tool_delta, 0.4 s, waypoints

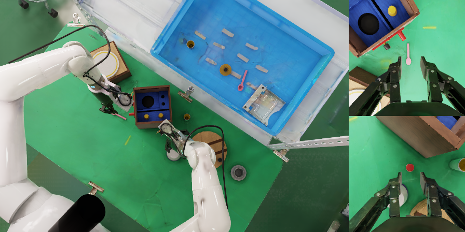R -11 1460 146, -23 94 25, 73 0 68, 34. L -228 1351 255, 13 98 -17, -48 -9 -87, 34. Camera 1539, 0 99 16, 100 0 0

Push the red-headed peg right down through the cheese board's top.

R502499541500501500501 L501500500500500501501
